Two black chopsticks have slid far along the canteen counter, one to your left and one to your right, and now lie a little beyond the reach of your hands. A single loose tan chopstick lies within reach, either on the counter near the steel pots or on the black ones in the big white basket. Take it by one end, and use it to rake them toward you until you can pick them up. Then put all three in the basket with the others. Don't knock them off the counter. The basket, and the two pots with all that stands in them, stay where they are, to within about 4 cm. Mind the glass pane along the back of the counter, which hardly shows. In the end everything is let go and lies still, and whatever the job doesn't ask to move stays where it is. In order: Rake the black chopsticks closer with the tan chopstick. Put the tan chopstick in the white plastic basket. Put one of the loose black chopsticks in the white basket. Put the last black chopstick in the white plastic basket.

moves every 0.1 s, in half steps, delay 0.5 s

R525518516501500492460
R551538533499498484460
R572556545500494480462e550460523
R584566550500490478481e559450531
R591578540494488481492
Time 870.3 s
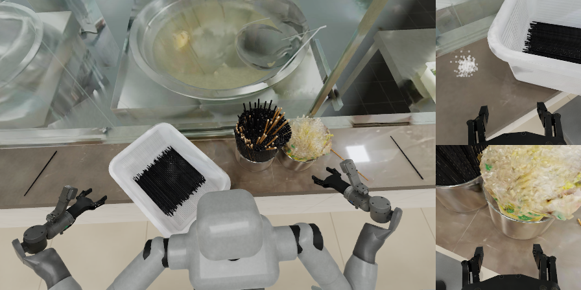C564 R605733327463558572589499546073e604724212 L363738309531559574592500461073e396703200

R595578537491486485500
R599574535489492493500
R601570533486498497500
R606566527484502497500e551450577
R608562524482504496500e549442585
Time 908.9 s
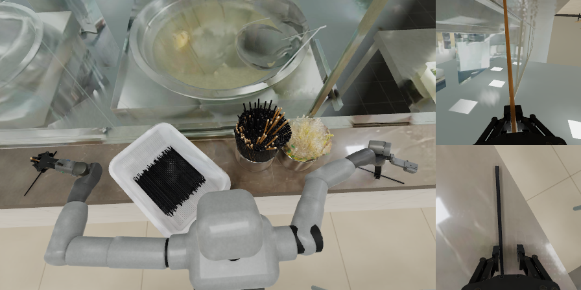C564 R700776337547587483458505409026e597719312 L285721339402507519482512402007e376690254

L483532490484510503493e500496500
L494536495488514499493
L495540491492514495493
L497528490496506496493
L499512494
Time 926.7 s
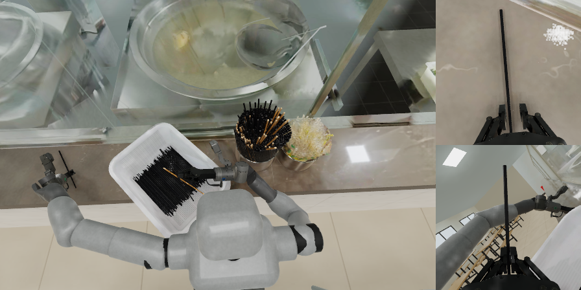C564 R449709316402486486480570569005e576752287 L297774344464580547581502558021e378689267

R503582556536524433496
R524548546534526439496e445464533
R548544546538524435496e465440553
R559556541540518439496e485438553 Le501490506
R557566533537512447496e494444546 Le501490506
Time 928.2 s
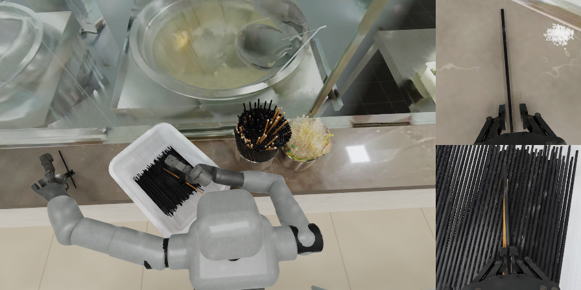C564 R445770336452584527550500587005e554734313 L296774344464580547581502559021e378688268

hold
hold
hold
L498504498
L498506496500500502500
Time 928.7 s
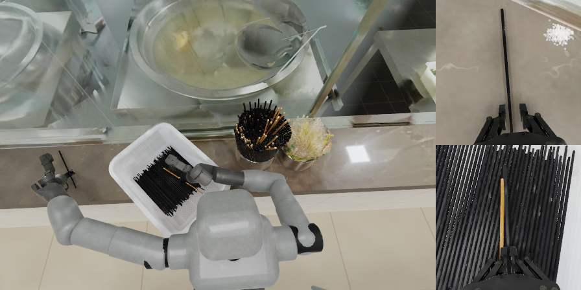C564 R446770337453584528550499587005e554733314 L296774344464580547581502559021e378688268

L497508492
L497508492498498502500
L497506494
L500508496
L500510498
L500512498
L498510500
L498510500
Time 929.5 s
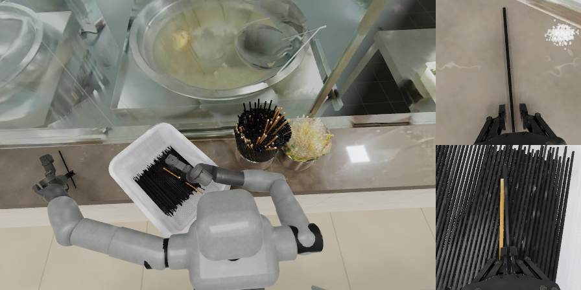C564 R446770337453584528550499587005e554733314 L296775343462580546580504559021e378688268

L498510500
L500508500
L500500500
L500500500
hold
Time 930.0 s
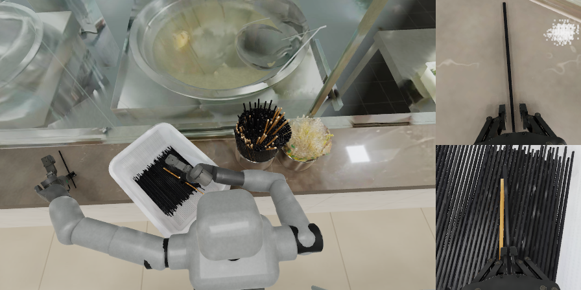C564 R446770337453584528550499587005e554733314 L296778342462580546580504559021e378689269

hold
hold
L500504498500500500489
L500508500500500500489
L500506500500500500492
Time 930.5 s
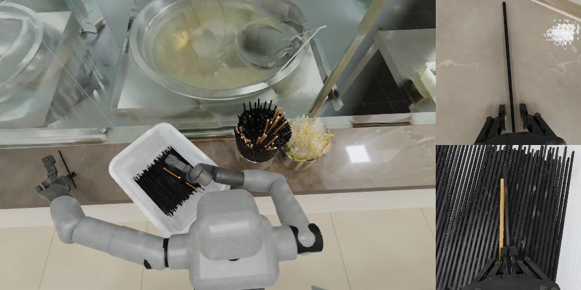C564 R446770337453584528550499587005e554733314 L296778343462580546580504559021e378689269

L500504498
L500504496
L500502496
L500502496
L500504498
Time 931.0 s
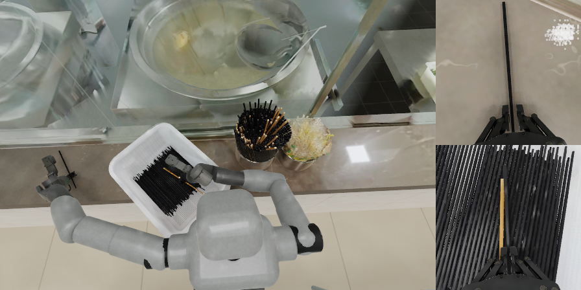C564 R446770337453584528550499587005e554733314 L296779343462580547580503559010e378690270

L500502498
hold
L500504498500500500490
L500504498500500500490
hold
hold
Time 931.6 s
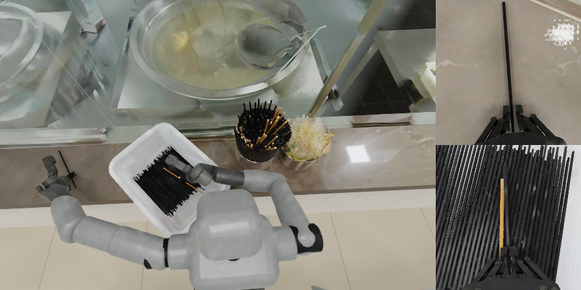C564 R446770337453584528550499587005e554733314 L296779343462580547580503559010e378690270

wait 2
R500500500500500500525 L502480500
R500500500500500500525 L502456502498500500496
R509468493500498504518e520466526 L508448503513506493496
R515436485499496508500e535450535 L512454499527512486496
R516422505509500515500 L528470482540522481496
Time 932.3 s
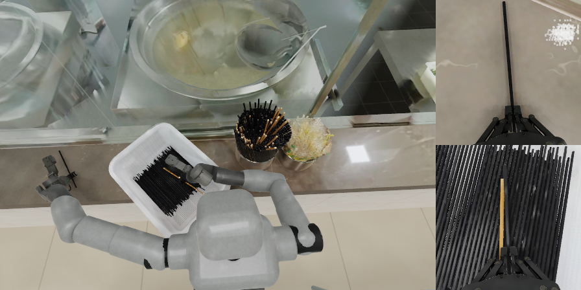C564 R446770337453584528550499587005e555732315 L296779343462580547580504559005e378689268

R511428513512504521500 L548476482550532480496
R505430535522510528500e548488504 L566482484547540492496
R497426554531514535500e546494500 L573482488539544508496
R509418557540510528500 L582466507539546514496
R520414548542506520500 L579454519537544517496
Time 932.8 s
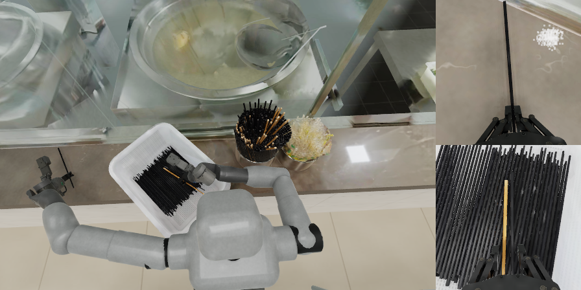C564 R448760335447580528549501587028e560728318 L300770341474575561586489549005e376689258

R535420553543510514500 L578444529534542523496
R549430561539516510500 L577442533532542529496
R566454572534522507500e543506486 L579436539531540531496
R579470579530526505500e546514478 L580436543527540531496
R595490579524530500500 L584430552527538531496
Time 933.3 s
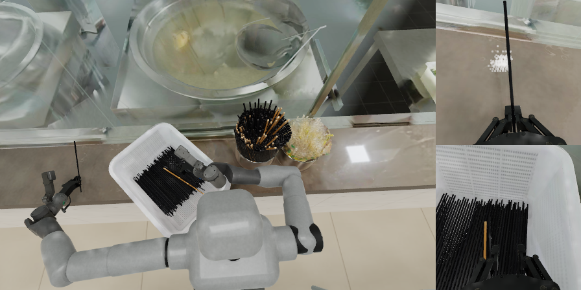C564 R450739348434552554558489581028e571726318 L319765339503548587599484505005e376697240

R606492576524532498500 L585426558527538531496
R603498561521532490500 L589420560528538529496
R598504549516530483500e525524472 L589420558525538530496
R579506535512524483500e515530471 L592422550525538530496
R572512528505522484500 L594424545526538528496
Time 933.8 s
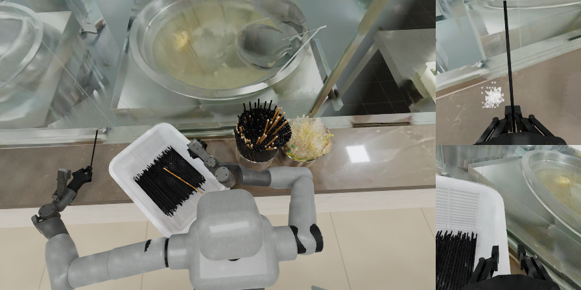C564 R470725370448525582575468558028e582726315 L342749350529528592592518466005e376698238

R539506514503510490500 L603438533522538526496
R512502505 L612448524520542526496
Re493520487 L617456512520544526496
Re491524487 L620466507518546528496
R498506498 L617476498513546531496
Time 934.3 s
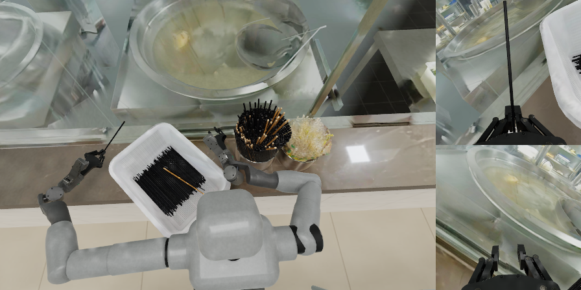C564 R491726380470519593580452536028e589728311 L363733362550520584570547447005e376694244

L613484492511546535496
L610494484505546535496
L608504478501546536496
L599520471497544534496
Re493518489 L590532464493542534496
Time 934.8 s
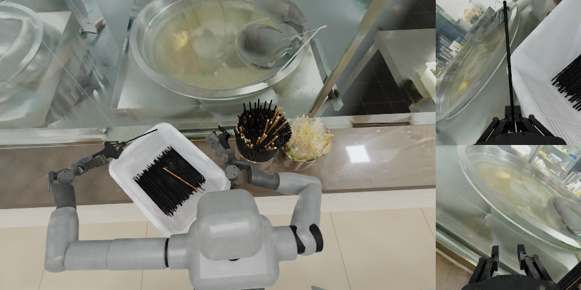C564 R492726381471519594580451535028e589730309 L396726363575529559526570433005e376688252

Re493518489 L572560454483534533496
R500504500 L561578449477528532496
L544596440473522532496
L534604435469518529496e505496529
L517596443474514526496e505502529
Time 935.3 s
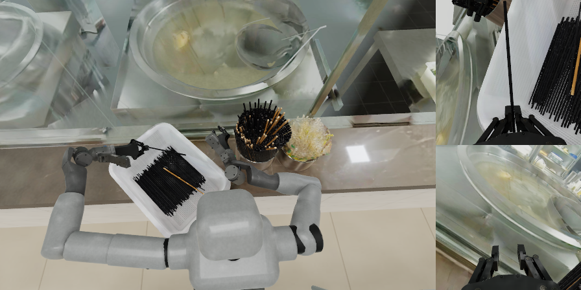C564 R492726381471519594580451535028e589731308 L420733355579556526477567429005e377682259

L508584457482512520496
L504564480493506509496
L505554494
L500540502500500498496
Re497510494 L497532506500498496496
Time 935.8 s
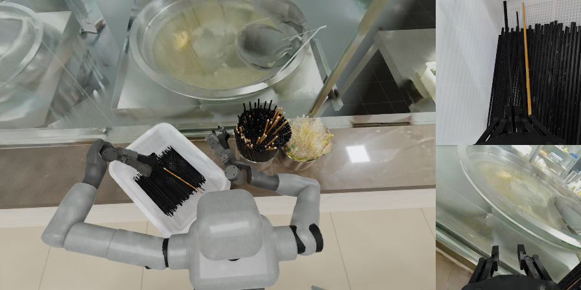C564 R492726381471519594580451535028e588733308 L428755342564576500451541423005e378679265

Re497510494 L498516504
L498506502
hold
hold
hold
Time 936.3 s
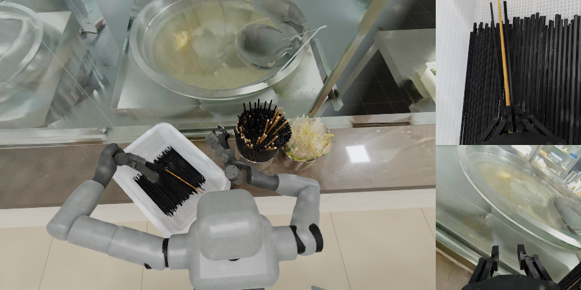C564 R492726381471519594580451535028e588733307 L429768340563578497449538423005e379680270

hold
hold
hold
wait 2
L500498500500500500524
L500498500500500500524
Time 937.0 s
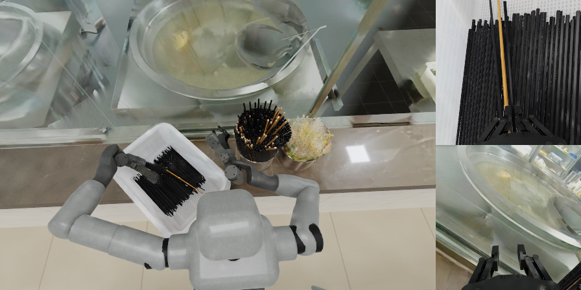C564 R492726381471519594580451535028e588734307 L428769340563578497449538423005e380681271

L500500500500500500518
hold
hold
hold
hold
L489480493498502502500
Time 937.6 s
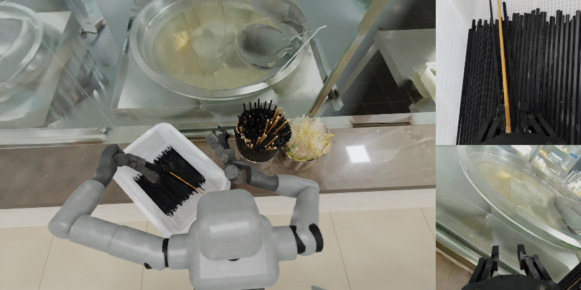C564 R492726381471519594580451535028e588734307 L428769340563578497449538423027e380681271

L475462488495504506500
L478444502502500500500
L486434517509496495500
L502414542522494484500
L518394564532492477500
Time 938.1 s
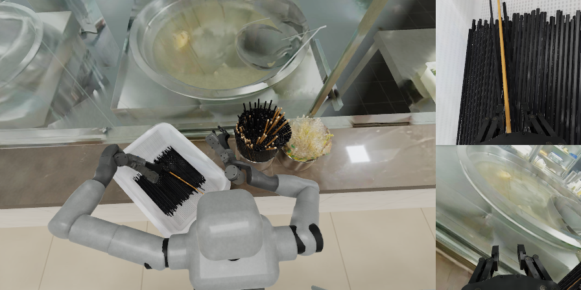C564 R492726381471519594580451535028e588734307 L428767340562578496448537423027e379680270

L517390558532494479500
L514390545530498483500
L509406533525500488500
L506420525521502490500
L503456512510502495500
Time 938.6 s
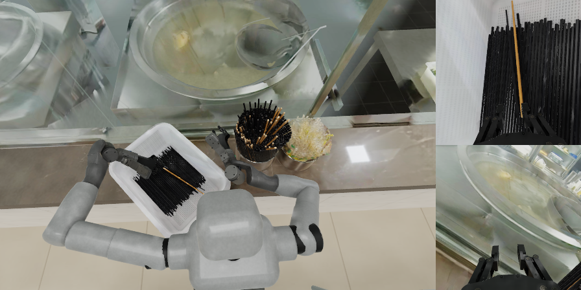C564 R492726381471519594580451535028e588734307 L427745348570570509456554428027e378679264

L498486504
hold
hold
hold
hold
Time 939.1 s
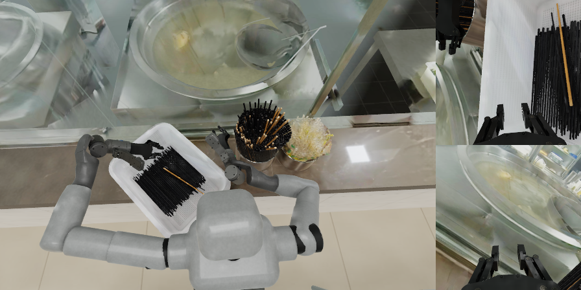C564 R492726381471519594580451535028e588734307 L429727354577561520461569439027e377679261

hold
hold
hold
hold
hold
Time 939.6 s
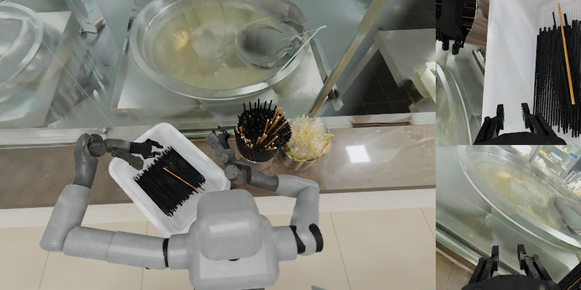C564 R492726381471519594580451535028e588734307 L429727354576562520461568439027e377679261

hold
hold
hold
hold
hold
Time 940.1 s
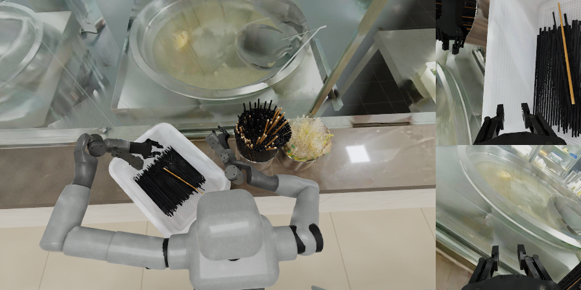C564 R492726381471519594580451535028e588734307 L429727354576562520461568439027e377679261

done
